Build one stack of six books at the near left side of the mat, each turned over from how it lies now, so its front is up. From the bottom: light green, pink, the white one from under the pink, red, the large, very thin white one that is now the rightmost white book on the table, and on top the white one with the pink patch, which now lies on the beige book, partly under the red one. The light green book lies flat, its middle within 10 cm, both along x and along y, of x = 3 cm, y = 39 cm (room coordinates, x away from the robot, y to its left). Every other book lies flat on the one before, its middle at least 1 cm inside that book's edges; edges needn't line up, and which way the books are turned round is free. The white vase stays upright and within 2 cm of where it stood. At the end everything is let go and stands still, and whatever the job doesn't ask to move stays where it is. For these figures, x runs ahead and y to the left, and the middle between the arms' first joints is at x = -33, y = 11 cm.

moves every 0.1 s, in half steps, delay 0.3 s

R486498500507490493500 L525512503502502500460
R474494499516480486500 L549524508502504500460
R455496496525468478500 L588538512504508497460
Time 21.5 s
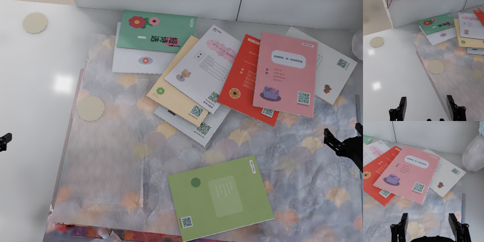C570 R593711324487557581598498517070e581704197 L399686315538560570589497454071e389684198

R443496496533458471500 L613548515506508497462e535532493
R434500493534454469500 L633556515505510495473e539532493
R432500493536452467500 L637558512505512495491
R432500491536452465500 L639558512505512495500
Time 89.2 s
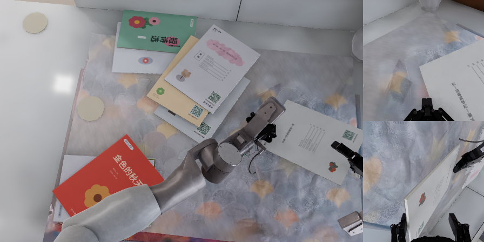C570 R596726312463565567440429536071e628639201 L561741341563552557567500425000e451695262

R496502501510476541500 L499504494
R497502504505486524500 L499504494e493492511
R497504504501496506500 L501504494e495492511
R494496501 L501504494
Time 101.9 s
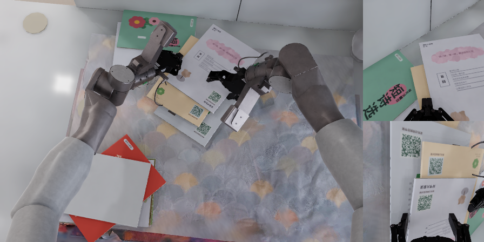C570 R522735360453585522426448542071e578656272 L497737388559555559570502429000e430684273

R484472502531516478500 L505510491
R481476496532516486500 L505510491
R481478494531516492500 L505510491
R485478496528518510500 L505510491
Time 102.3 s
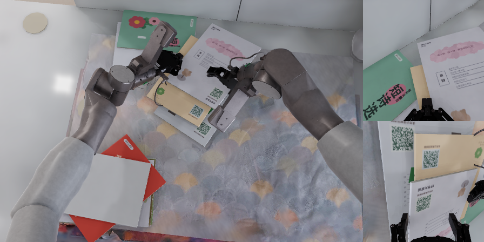C570 R523731362471588537424455546071e584654271 L497737388559555559570502429000e430684273

R487478496524518529500 L505510491
R502480498521518534500 L503510494
R506484497521516534500 L503510494
R506488497519506538500e540550448 L501510494
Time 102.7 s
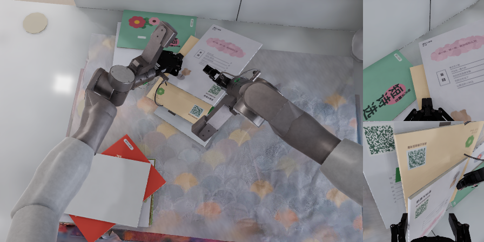C570 R520725363476575562433441546071e592657266 L497737387559555559570501429000e430684273

R507494493516494542500e537548445 L499510494
R508502497510486541500 L497508496
R504508503505480536500 L496508497
R507506507502490518500 L496508499
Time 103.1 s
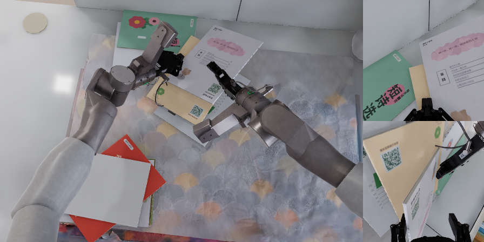C570 R520720363459555572455419537071e599664258 L498737387559555559570501428000e430684273

R511506505 L496508499
L494508499
L494508499
L496508499
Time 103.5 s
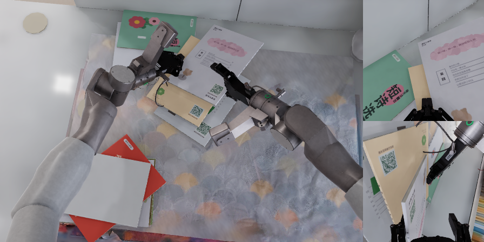C570 R520721363445547569465412531071e601667254 L498737387560555558570501428000e430684273

L496508499
L494508499
L494508499
L496508499
L496508499
L494508499
L494508499
L496508499
R502500500500500500460 L496508499
R500500500500500500460 L494508499
R500500500500500502460 L494508499
R500500500500500502461 L496508499
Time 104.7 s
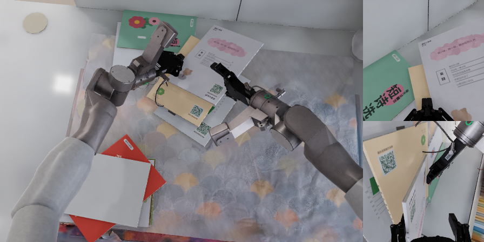C570 R520721363445547569465412531064e601667254 L498737387560555558570501428000e430684273

R500500500500500500473 L496508499
R498498500500500500490 L494508499
L494508499
L496508499
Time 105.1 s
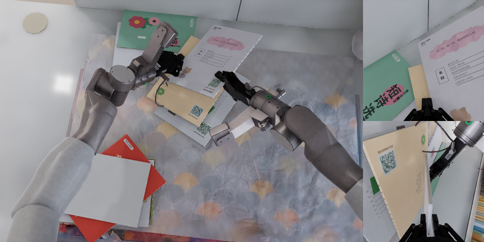C570 R520721363445546569465412531007e601667254 L498737387560555558570501428000e430684273

L496508499
L482490504
L469474510
L443452508
L424432502
R495480495495502505496 L402436479
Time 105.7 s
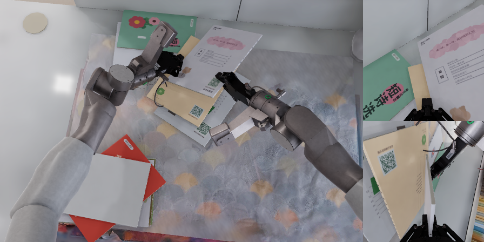C570 R520721363445546569465412531005e601667254 L497737386560556557569500428000e428684273

R490462489489502510496 L389450456
R480428483478504519496 L379460443502496500500
R472408473469508528496 L377460438
R459392465463510537496 L377462440e413492421
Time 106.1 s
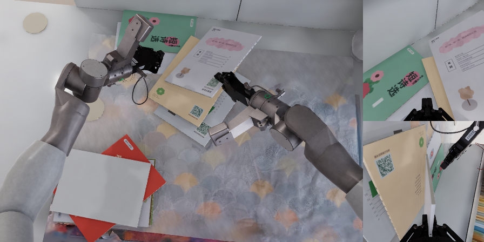C570 R519719362444547568468412535005e602667253 L481727383560556557569500428000e414683268

R454398456453512543496 L377464444e423486421
R450408454451512545496 L378464450504496501500
R447418453451512545496e490520499 L377462454504496501500
R447436451450512545496e484532498 L379462456
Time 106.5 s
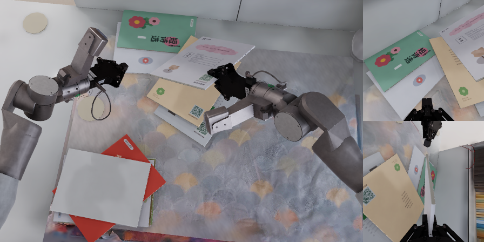C570 R512702355437551559491420560005e604664253 L458721369560556557570499428000e395682253

R443446447448510547496 L377464458
R446466447448512547496 L382466459503496504500
R445476449448512545496 L388468460
R446494447445512540496 L413474469e474462459
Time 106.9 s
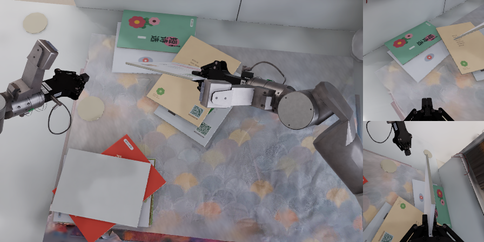C570 R501686345425548547521450584005e602667253 L434714359559556558571499429000e382674240

R447500449444514534496 L433480479e484474472
R447508449439514524496 L465486493
R444508447436512517496e430556503 L484490502
R445508449435512511496e412556506 L497490504
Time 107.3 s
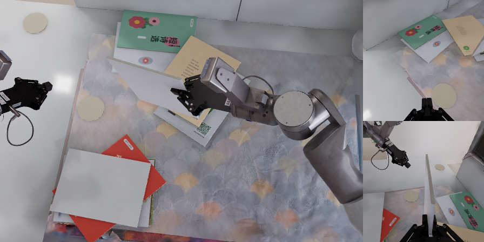C570 R491681335416540537539497592005e597676251 L415710351558556559571499430000e374665230

R443510447433512511496 L497490504
R443526449433512509496 L497488506
R443538449431512511496e456512506 L499492504
R447566449424512506496 L499494504
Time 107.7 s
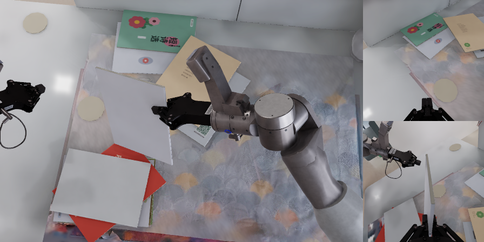C570 R481685325416548526548543577005e584686251 L412709350558557559572500430000e373663229

R439582439416512505496 L498496502
R437594436416512507496e492502501
R444602441422512504496e500502498
R466598460443510499496
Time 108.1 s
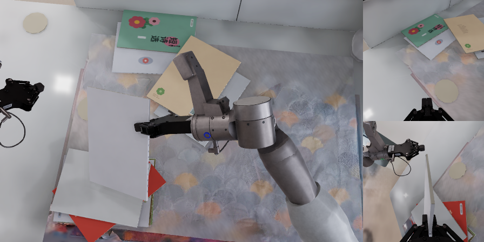C570 R471692316414550510549574546005e573691251 L412709350558556559572500430000e373663229

R470578470458508502496
R479560479474504501496
R490548487488502500496
R495530495
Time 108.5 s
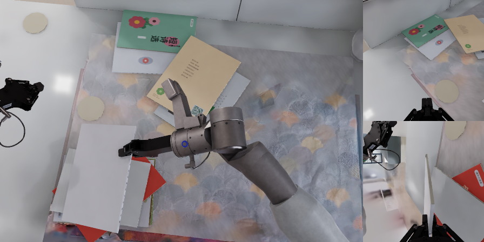C570 R460712305412547492548588498005e570693250 L412708350557556560572501430000e373663229

R497522496
R498510498
R500506498
R497502496
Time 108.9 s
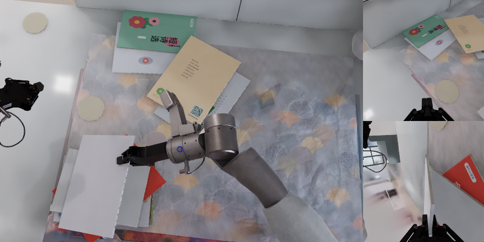C570 R459718304412547490548588494005e568694249 L412708350557556560572501430000e373663229

R497502496
Re506496503
Re506496503
hold
hold
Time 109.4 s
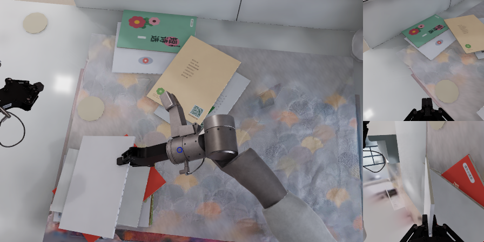C570 R459719304412547490548588493005e567695248 L412708350557556560572501430000e373663229

hold
R506516501497500496529
R510530501497500490529
R512540500498500486522
R510538501498500486505
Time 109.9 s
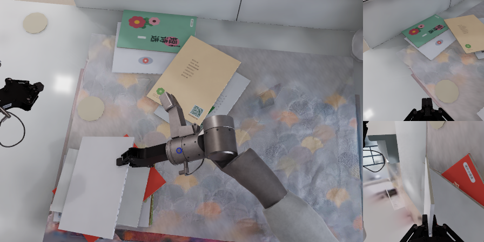C570 R459719304412547490548587493008e568694249 L412708350557556560572501430000e373663229

R512540500498500486500
R512540500498500488500
R520526497499500492500
R529510494
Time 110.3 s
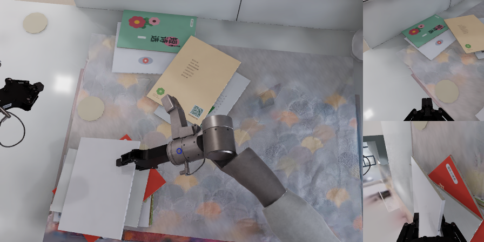C570 R461726304417554489555583491033e568694249 L412708350557556560572501430000e373663229

R540504495
R544504494
R546494494
R546482494
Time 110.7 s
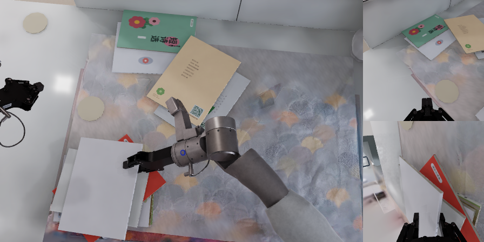C570 R466730303419558489559580491033e570694249 L412708350557556560572501430000e373663229

R546464496504500514500
R546450494505500526500
R550450493504502530500
R548448494504500532500e554492469
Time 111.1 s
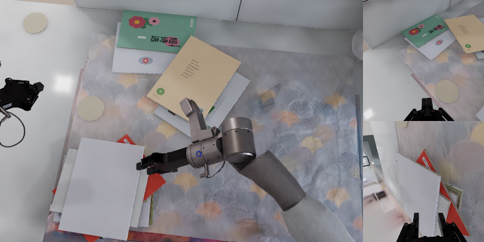C570 R475725302416554489555583492033e579693245 L412708350557556560572501430000e373663229

R532476496502500516500e539488487
R516504498
R499504496
hold
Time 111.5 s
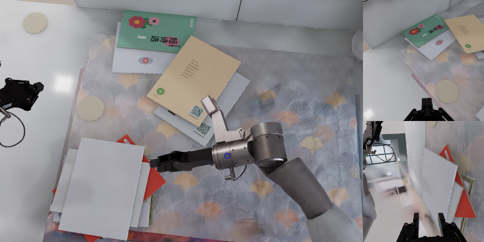C570 R482715301408537491538592494033e586693240 L412708350557556560572501430000e373663229

hold
hold
hold
hold
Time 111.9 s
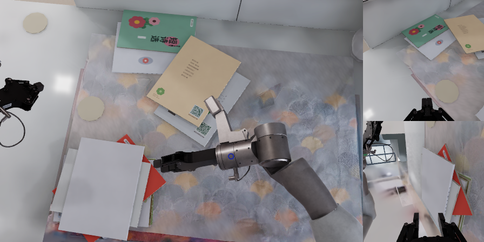C570 R483715301408537491538592494033e588693240 L412708350557556560572501430000e373663229

hold
hold
hold
hold
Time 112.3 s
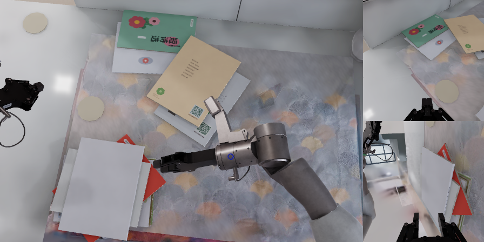C570 R483716301408538490538592494033e588692240 L412708350557556560572501430000e373663229

hold
hold
hold
hold
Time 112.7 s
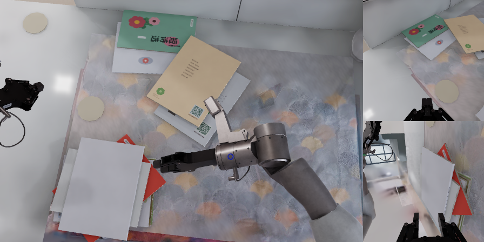C570 R483716301408538490538592494033e588692240 L412708350557556560572501430000e373663229

hold
hold
hold
hold
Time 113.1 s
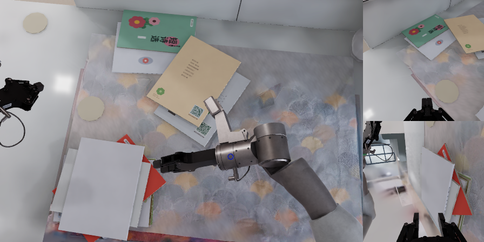C570 R483716301408538490538592494033e588692240 L412708350557556560572501430000e373663229

done
